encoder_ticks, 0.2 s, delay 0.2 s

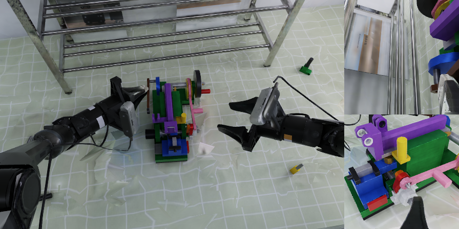R joints 4 98 -41 -71 -48 38, 367 -117 119, 54 72 -42, 81 -59 2, 60. L joints -5 123 -67 63 -58 37, 480 81 103, 55 -81 -21, -36 0 -93, 7. Camera 92 59 676, 47 -7 -88, -14 -99 0
2093,3161,1584,1240,1501,2479,60,1988,3447,1288,2760,1389,2468,7

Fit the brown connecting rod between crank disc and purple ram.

2093,3161,1584,1240,1501,2479,60,1980,3444,1288,2755,1396,2474,0
